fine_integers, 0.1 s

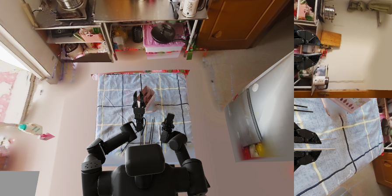R 400 -196 52, 61 -20 -77, -32 -95 0, 18. L 557 35 244, 97 3 25, 1 -100 8, 23. Camera 38 -23 1377, 39 0 -92, -3 -100 -1
40019,-19566,5242,28176,-4647,10241,1792,55674,3526,24446,18977,1047,24528,2342

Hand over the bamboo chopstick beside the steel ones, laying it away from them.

40021,-19566,5246,28186,-4637,10245,1702,53023,3075,27629,19370,1033,23919,2496
